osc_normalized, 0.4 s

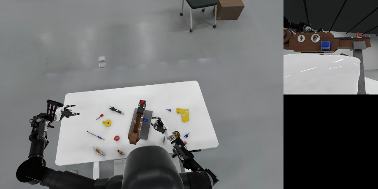R 394 -83 157, 21 84 50, 97 -23 -1, 35, tips -58 131 185, -67 182 196, -55 135 143, -77 133 138, -98 136 136. L 474 414 270, 25 -85 -47, 80 45 -39, 87, tips 32 113 198, 37 214 197, 30 137 150, 52 135 148, 72 138 148. Camera 2 -7 1229, 50 -1 -87, -6 -100 -2

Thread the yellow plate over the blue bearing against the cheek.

[0.222, -0.383, -0.190, -0.747, 0.146, 0.023, -0.11, -0.007, -0.016, 0.006, -0.006, 0.030, 0.001, 0.000, 0.000, 0.000, 0.000, 0.000, 0.000, 0.000, 0.000, 0.000, 0.000, 0.000, 0.000, 0.000, 0.000, 0.000, -1.00, 0.000, 0.000, 0.000, 0.000, 0.000, 0.000, 0.000, 0.000, 0.000, 0.000, 0.000, 0.000, 0.000, 0.000, 0.000]
